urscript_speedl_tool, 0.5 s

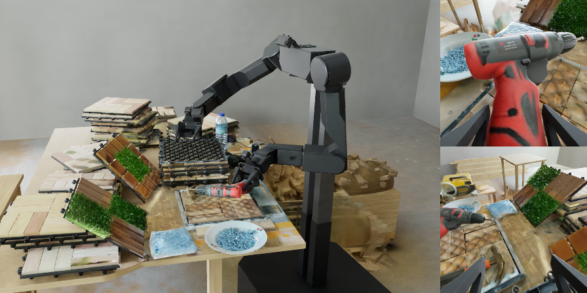R -150 647 1860, -20 28 -94, -98 0 21, 72. L 74 764 1645, -60 44 -67, -74 1 67, 56. Camera 878, 0 34 94, 100 0 0

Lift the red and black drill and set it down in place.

speedl(in_tool([0.000, 0.000, 0.000, 0.00, 0.00, 0.00]), a=5) # right
rq_move(70) # right
speedl(in_tool([0.001, -0.001, 0.000, 0.02, 0.00, -0.01]), a=5) # left
rq_move(212) # left
